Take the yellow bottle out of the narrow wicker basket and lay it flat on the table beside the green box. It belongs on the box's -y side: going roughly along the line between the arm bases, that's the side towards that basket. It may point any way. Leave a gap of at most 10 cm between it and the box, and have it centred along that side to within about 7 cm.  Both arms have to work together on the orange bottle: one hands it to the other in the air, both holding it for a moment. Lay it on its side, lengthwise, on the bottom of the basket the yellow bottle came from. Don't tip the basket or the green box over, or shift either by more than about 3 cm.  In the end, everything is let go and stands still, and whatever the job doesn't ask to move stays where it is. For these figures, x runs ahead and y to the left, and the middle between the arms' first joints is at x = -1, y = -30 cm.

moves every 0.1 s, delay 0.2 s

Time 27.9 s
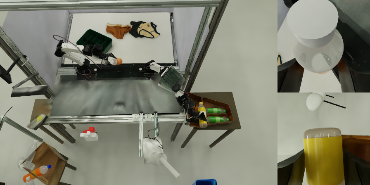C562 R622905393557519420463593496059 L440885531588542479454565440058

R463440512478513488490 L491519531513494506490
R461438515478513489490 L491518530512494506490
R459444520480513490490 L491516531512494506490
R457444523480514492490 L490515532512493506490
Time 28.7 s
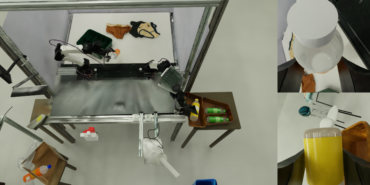C562 R603898405540499408469594486059 L437884550589545502462576448058

R459452522485512501490 L490511522509496506490
R454458529487514503490 L489510526510494506490
R459460524488512503490 L490510523509495506490
R460459523487513504490 L490508522509495506490
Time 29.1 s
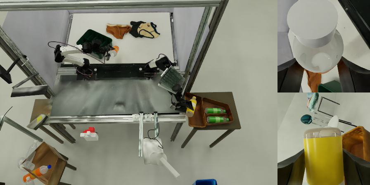C562 R594892412532493405466592482059 L435883556589545510465580452058

R457462524488513505490 L489507523509495506490
R453466530490514507490 L487505527510494506490
R459468525490512506490 L489504523508495505490
R460466525490512507490 L488503522509495505490
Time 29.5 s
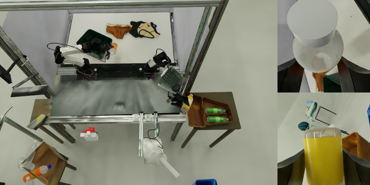C562 R585887418524490403459589481059 L432883562587546518466583456058

R458469526491513509490 L488502522509495505490
R454475531492514512490 L486501525510494506490
R460477525493512510490 L489502522508495505490
R461479525493512513490 L487501524509494506490
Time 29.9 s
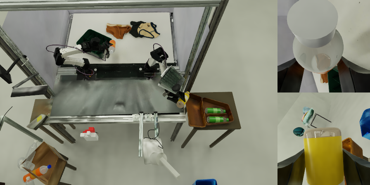C562 R575881426516487402450585481059 L429882568585545527467586460058

R460483527494513516490 L484499526510494506490
R462489527496512516490 L484499525510494506490
R463489527497511520490 L481498529511492507490
R465493525499510524490 L479498530512492508490
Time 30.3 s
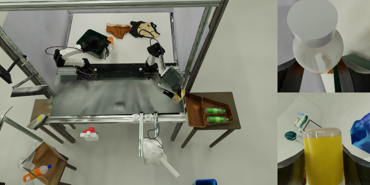C562 R566876433509484402439577482059 L425880575582545537468588464058

R472504531503506529490 L476497533513491508490
R479511535506503531490 L475496533513490508490
R491518540508499530490 L477497529512492508490
R501525543510495529490 L480497525511493508490
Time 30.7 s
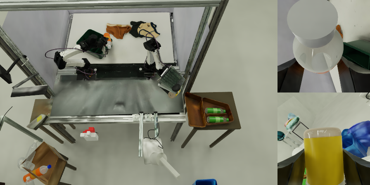C562 R559871441507483402425564484059 L418878584576543549468590471058

R505529537511495525490 L485498520509495507490
R505532537512494523490 L487498517508495506490
R506533538512493521490 L488498516507496505490
R505534538512493520490 L488497516507496504490
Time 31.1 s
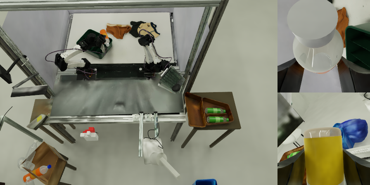C562 R562872452517490402415549480059 L413876589570542558465591476058

R505534540511493519490 L488497516507495504490
R504535540511493519490 L490497515507496504490
R503536537511493518490 L492498513506497504490
R501536538511493518490 L493499511505497503490
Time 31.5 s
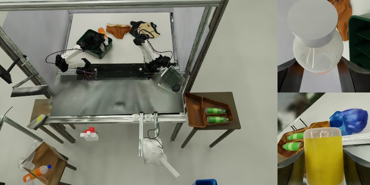C562 R567875465529500404412540473059 L409875593566541563464591479058

R499536539511493517490 L496501508503498503490
R499534538510493516490 L498502506503499502490
R498530539509492515490 L499502505
R496528539509492514490 L499503505
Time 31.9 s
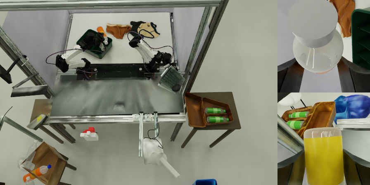C562 R571881478541512409412532465059 L408874594564540565463591480058

R496525538508492513490 L499504505
R495522538508491512490 L499504505
R495519538507491512490 L499505505
R494518537507491511490 L499505505
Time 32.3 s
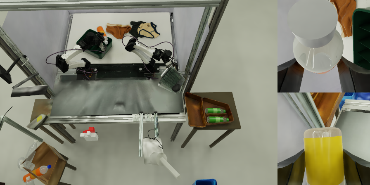C562 R573887492551524418414525454059 L408874594565539565464591481058

R493518538506491511490 L499505504
R491519538506490510490 L499505504
R490517534505492509490 L499505504
R489516534505491509490 L499505504
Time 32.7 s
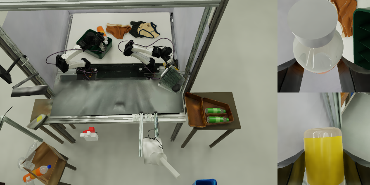C562 R574892506561535429421520442059 L408873594565539565464591481058

R489515534505490509490 L499505504
R489512529504491508490 L499506504
R489513530504490508490 L499506504
R490513531503489508490 L499507503
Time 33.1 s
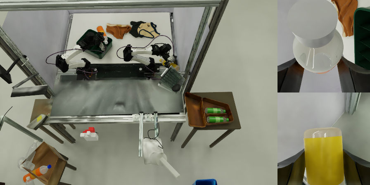C562 R573896520569544443431519430059 L408873595564538566463591483058

R491511528502490506490 L499509502
R492512530502489507490 L500508501
R493512531502488507490 L499509501
R495509526501490506490 L499509501
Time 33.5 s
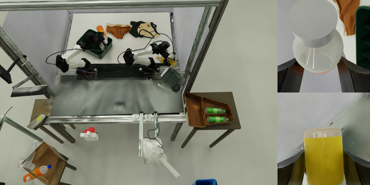C562 R571899532574552458442518421059 L408872595564538567463591483058

R496508529500488506490 L500509501
R495508530500486505490 L500509500
R496507527500487505490 L500509500
R495507525500488504490 L500509500
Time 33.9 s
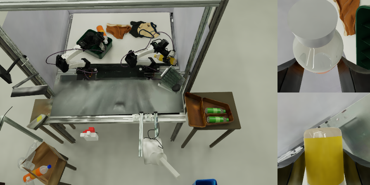C562 R569901542577557470454516412059 L408872595564538567463591483058

R495505521500489504490 L500509500
R495505521500489504490 L500509500
R496504517500491504490 L500509500
R496503513499493503490 L500509500
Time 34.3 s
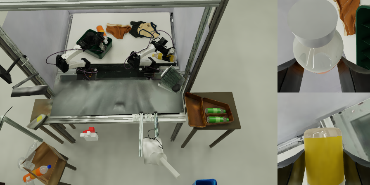C562 R568903551578560482467515407059 L407872595564538567463591483058

R496503511499494503490 L500509500
R496502509499494502490 L500507500
R496502508499495502490 L500504500
R497502507499495502490
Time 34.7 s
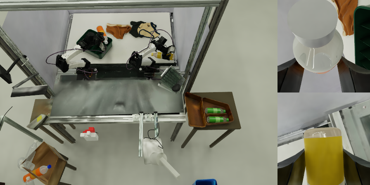C562 R567904555577562488474514405059 L407874595563540566462591482058

R497502507498495502490
R497502505498496501490
R498501503498497501490
hold
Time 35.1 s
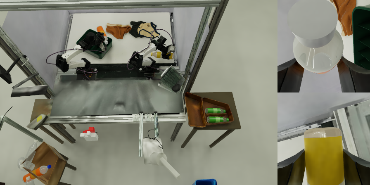C562 R566904558577564492478514403059 L408875595563540566462591482058

R500501498
R500501498
R500501497
R500501497
R500501497
R500501497
R500501497
R500501497
R500501497
R500501498
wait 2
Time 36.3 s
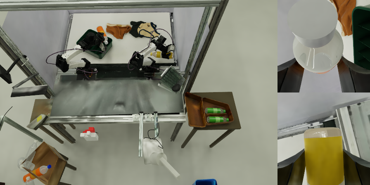C562 R565904558576564493480513403059 L407875595563540566462591482058

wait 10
R495502513501495500490
R490503527502490501490
R489504529502490502490
R485504533503489502490
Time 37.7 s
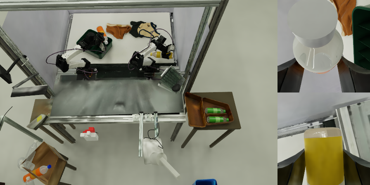C562 R564905561576564496485512402059 L407875595563540566462591482058

R482502534504489502490
R480499537505488501490
R476498537506487501490
R474498535506487502490
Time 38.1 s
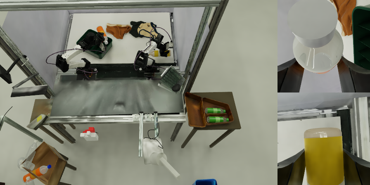C562 R558908571573568507501509400059 L407875595563540566462591482058

R474499532505488502490
R471499531505487503490
R468499530505487503490
R468499529505487503490
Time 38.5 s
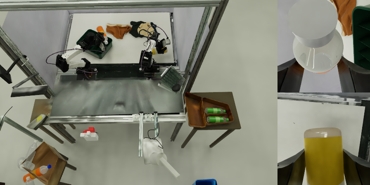C562 R549909581569569520517511402059 L407875595563540566462591482058

R465499528505487504490
R463499527505487504490
R463498527505487504490
R460498526505486504490
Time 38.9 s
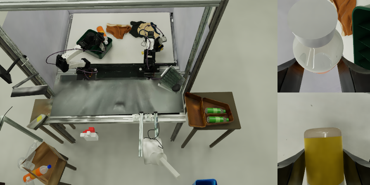C562 R539910588563571532534512407059 L407875595563540566462591482058

R459498526505486505490
R458498526506486505490
R456497527507486506490
R453497526507486506490
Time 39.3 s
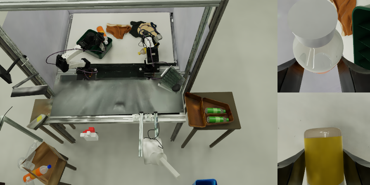C562 R527911594556572542550511414059 L407875595563540566462591482058

R451496526507486507490
R449496524506486507490
R448496523506486507490
R447496522506485508490
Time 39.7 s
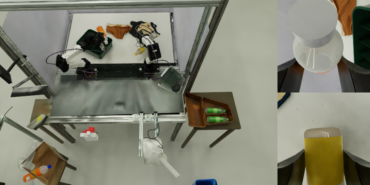C562 R514912599547572552564513424059 L407875595563540566462591482058

R460496517506490507490
R459496516505490508490
R455496515505488507490
R446496516505485508490
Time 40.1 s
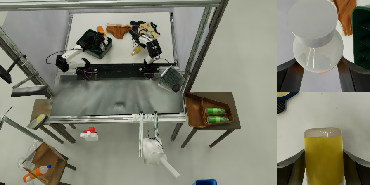C562 R503912602538571559573516433059 L407875595563540566462591482058

R455496514504488507490
R455495513504488507490
R452494512504487507490
R444495511504484507490
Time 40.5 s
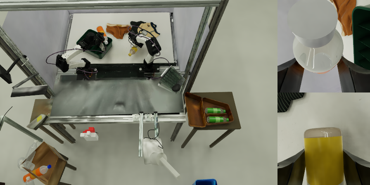C562 R492913605529571564580519443059 L407875595563540566462591482058

R454496510503487507490
R454495509503487507490
R452495509504487506490
R443494508504484506490
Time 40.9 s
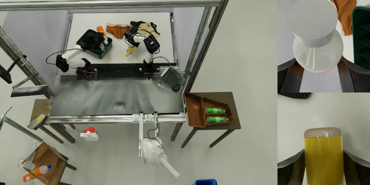C562 R480913607520570568586521454059 L407875595563540566462591482058

R438495508504483507490
R441494507504483507490
R447493506504485507490
R452493505504487507490
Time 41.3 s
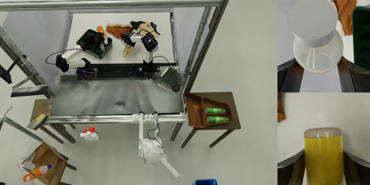C562 R466914608509569572592522467059 L407875595563540566462591482058

R458493504503489507490
R462493504503490506490
R466493503502491506490
R473493502502493506490
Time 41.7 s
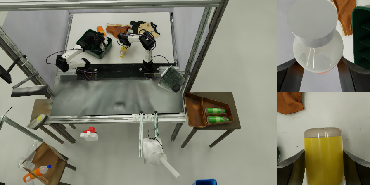C562 R456914608501568574594524477059 L407875595563540566462591482058

R475493502501493506490
R477494502501494506490
R475494501501494506490
R475494500501494506490
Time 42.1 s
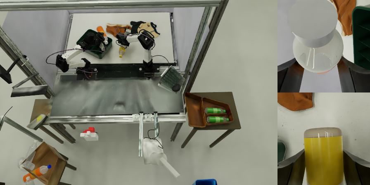C562 R453914609497567574595524481059 L407875595563540566462591482058

R475494500501494506490
R475493501502494506490
R478493501501495506490
R481493501501495505490
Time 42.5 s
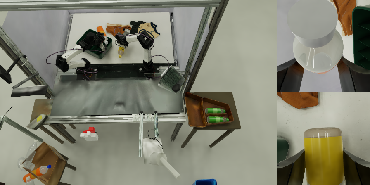C562 R449914608495567574596525484059 L407875595563540566462591482058

R484493501501496505490
R486493501501497505490
R486494501501497506490
R486494500500497506490
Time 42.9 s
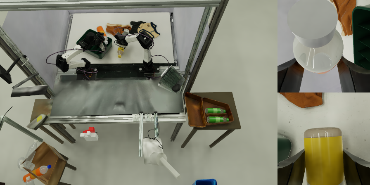C562 R448914609494566575596525486059 L407875595563540566462591482058

R486495500500497505490
R487495500500497505490
R487495500500497505490
R487495500500497505490
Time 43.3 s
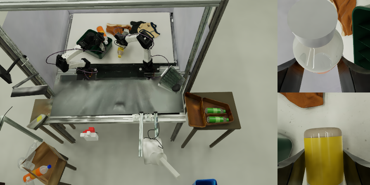C562 R448914609493566575596525486059 L407875595563540566462591482058

R487495500500497505490
R487495500500497505490
R487495500500497505490
R488495501501498505490
R491495501501498504490
R494497500
R497499500
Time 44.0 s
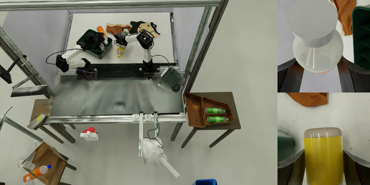C562 R445913609490566575595528488059 L407875595563540566462591482058

R498499500
hold
hold
hold
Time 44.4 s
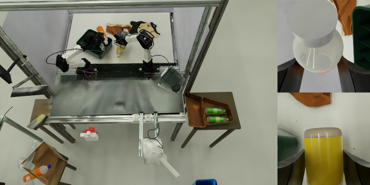C562 R445912609489566575595529489059 L407875595563540566462591482058

R494503503
R488507507
R483514510
R480518512
R483519510
R485518509
R489515507
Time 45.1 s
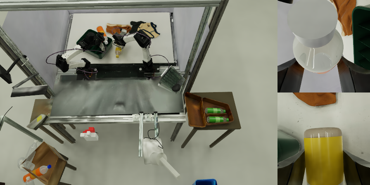C562 R440919611489567574595528489059 L407875595563540566462591482058

R491513506
R493510504
R496508503
R498505502
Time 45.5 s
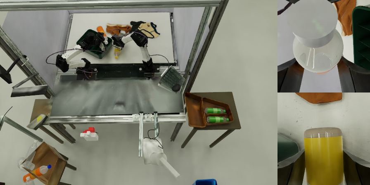C562 R437924613489567574595528489059 L407875595563540566462591482058

R501505501
R502505500500501500518
R503505499499501499518
R504505499499501499516
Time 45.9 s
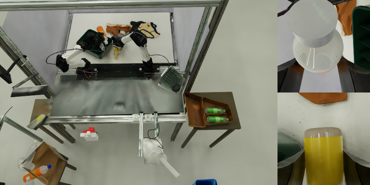C562 R435924614487565575595530490059 L407875595563540566462591482058

R504505498
R504504498
R504504498
R504504498
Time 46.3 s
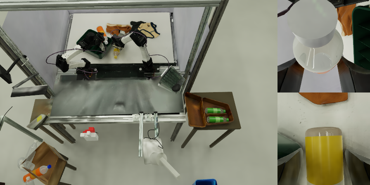C562 R435924614487565575595530490075 L407875595563540566462591482058

R504504498
R504504498
R507493498
R510481498
R514468499
R516452501499500500500
R513448503
R514447505498497501500
R516453504496494498500
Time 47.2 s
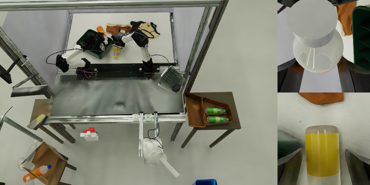C562 R437916613487566574595530490075 L407875595563540566462591482058

R517454502493491497500
R514463500494492497500
R512461498493489498516
R510460496492486498516
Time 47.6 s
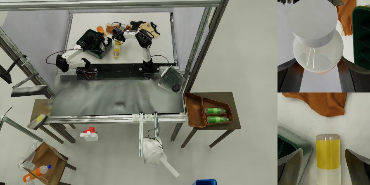C562 R440902617483568572595531493075 L407875595563540566462591482058

R509456497491483498512
R508449497491481499500
R507448494490478499500
R507464490491482498500
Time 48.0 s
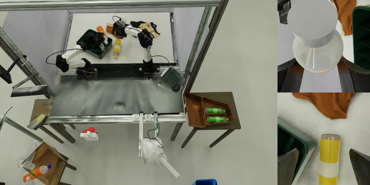C562 R440890619475572565595531502091 L407875595563540566462591482058

R508473488490481498500 L511501501500502499490
R508484487489481497500 L521503502500503499490
R508485488488482497500 L536505503501505498490
R507481491491483498500 L546506503501506497490
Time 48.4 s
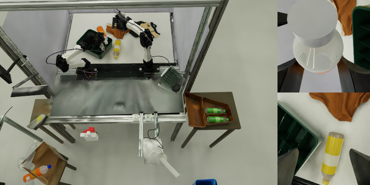C562 R440877619464574556593533516091 L408875596563540566461590482058

R506488490492487499500 L536501504502503495490
R505496489494490498500 L535497505503502493490
R505503490495494498500 L537495506503502492490
R504504493496496498500 L537493505503502492490
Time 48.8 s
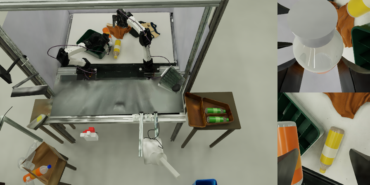C562 R441871618458577548591534525091 L421881596567543560458589483058

R503502496497498499500 L541494504503504492490
R503501497 L538492504503503492490
R502500498 L533484504504502491490
R502499499 L532482504504502490490
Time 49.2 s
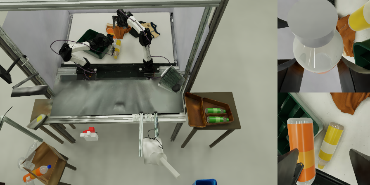C562 R442872617459579546591533526091 L431885597570543557458589484058

R502498499 L529479504504502490490
R502498499 L528477505504502490490
R502498499 L525477504503502491490
R502498499 L523478503503501492490
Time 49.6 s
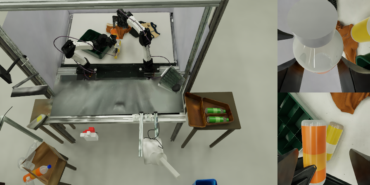C562 R442872617459579545591533526091 L437887598572541556459590486058

R502499499 L521479502503501492490
R502499499 L520481501503501492490
R502500500 L518482501502501493490
R503499500 L518482502502501493490
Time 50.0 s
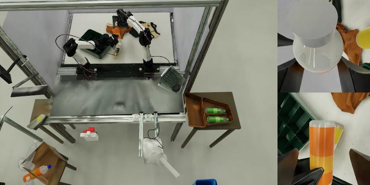C562 R442872617458579545591533526091 L442886599574539555460591488058

R503499500 L516481502502501493490
R503499500 L514481501502501493490
R502499500 L511482500502500494490
R502499500 L510482500502500494490
